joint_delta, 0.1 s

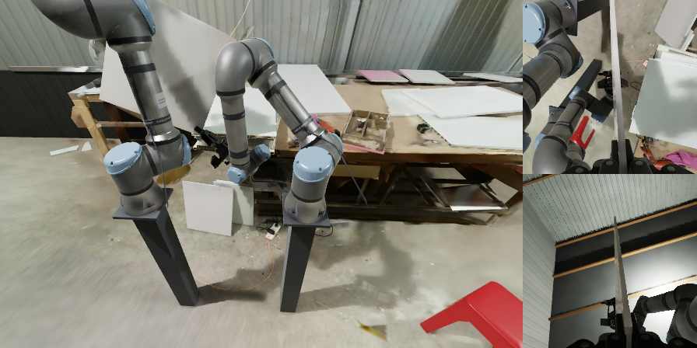R joints -28 -138 -136 -41 250 35, 288 150 1038, 1 75 66, -96 -18 22, 6. L joints -50 -99 -29 -165 75 -58, 353 338 1492, -12 -43 -90, 97 14 -20, 6. Camera -571 -171 1483, 78 4 -62, 5 -100 0

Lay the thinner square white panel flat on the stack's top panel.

R477579453406492440494 L526462523464481602494
